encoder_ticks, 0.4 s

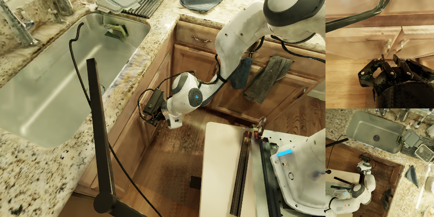R joints 22 76 40 -105 -153 157 -80, 574 -173 -269, 56 -9 -82, -21 -98 -3, 39. Camera 434 240 520, 10 -52 -85, -98 -19 0
2295,2910,2501,857,303,3840,1142,39

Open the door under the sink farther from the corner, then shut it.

2235,2782,2529,687,324,3799,1154,38
